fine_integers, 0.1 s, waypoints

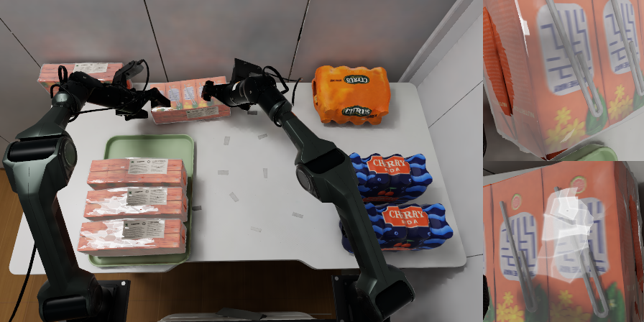R 555 37 73, 42 48 -77, 8 -86 -50, 100. L 517 224 73, 24 -61 -75, -4 -78 63, 99. Camera 2 -2 862, 40 -3 -92, -1 -100 2
55480,3716,7339,-25474,521,-5892,9950,51704,22384,7268,24450,568,3144,9891

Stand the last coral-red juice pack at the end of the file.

55114,5217,7277,-25587,556,-5905,9936,52063,20733,7436,24431,709,3179,9976
